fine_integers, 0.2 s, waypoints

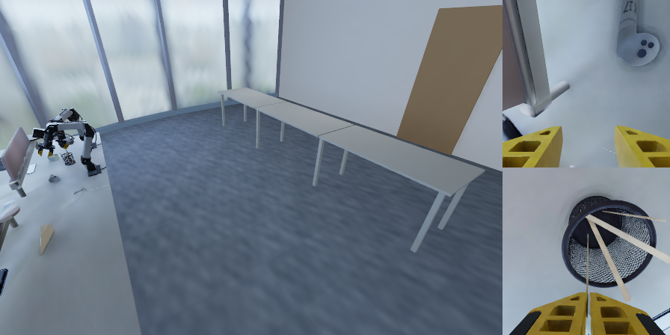R 163 8 155, 7 7 -99, 64 76 10, 1. L 260 344 250, 47 0 -88, -88 0 -47, 33. Camera -226 2663 1129, -47 -73 -51, -84 54 0
16343,789,15521,10545,29100,1433,61,25952,34383,25048,-19412,19447,-4859,3319

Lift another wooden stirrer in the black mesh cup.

16165,597,15225,10590,29221,1228,3300,25972,34397,25035,-19413,19442,-4855,3300
